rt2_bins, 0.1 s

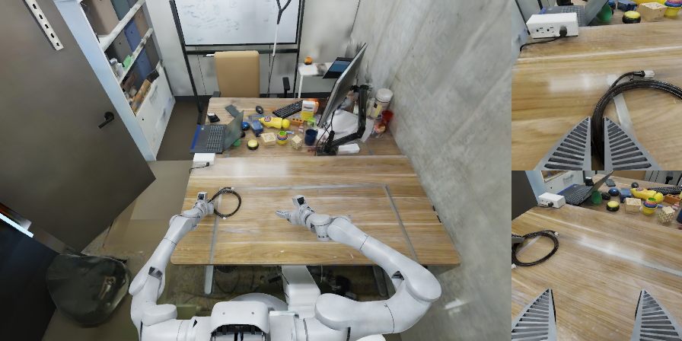R 565 -189 192, 65 28 -71, 39 -92 -1, 119. L 721 241 18, 71 -10 -69, -14 -99 0, 15. Camera -54 -51 1276, 62 2 -78, -1 -100 -3

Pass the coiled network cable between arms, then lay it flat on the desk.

0 128 128 128 128 128 128 0 128 128 128 128 128 128 166
